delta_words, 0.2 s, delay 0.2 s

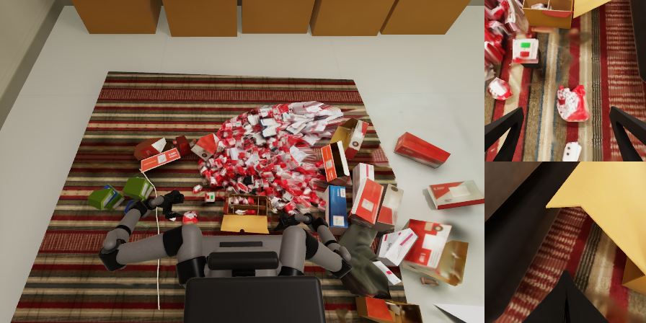R 188 1391 337, -79 54 -30, -35 1 94, 0. L -298 1292 428, 64 77 4, 5 1 -100, 89. Camera 1460, 1 88 47, 100 -1 0

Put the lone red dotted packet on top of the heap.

R left 5 down 9 near 13 tipnear 1 ccw 2 tipleft 4 open 1 L left 10 down 61 near 16 tipnear 1 ccw 9 tipright 7
